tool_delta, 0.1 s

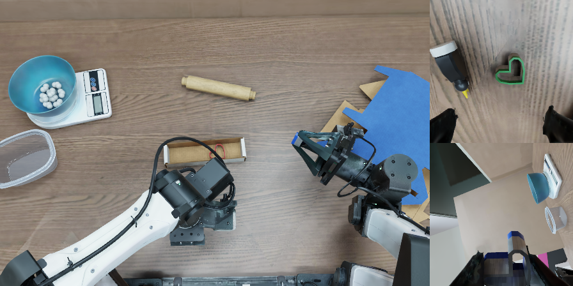R 168 695 269, -85 -2 53, -21 93 -29, 28. L -64 803 121, 0 100 -1, 3 -1 -100, 60. Camera 900, -1 93 36, 100 1 0

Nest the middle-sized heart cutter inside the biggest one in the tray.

R500500500500500500495 L496506526499497505502
